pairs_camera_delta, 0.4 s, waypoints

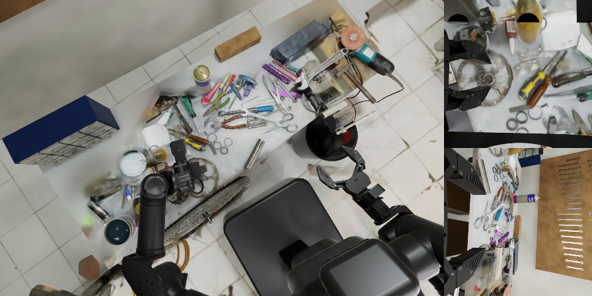R 386 19 960, -58 -73 35, 79 -61 3, 108. L -113 96 1044, 0 10 100, 97 -24 2, 52. Camera 1110, 0 -9 -100

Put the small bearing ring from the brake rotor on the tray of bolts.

L: position x=+10 y=+3 z=-5 rotation rx=+0.0 ry=+1.0 rz=+15.9 grip=-1
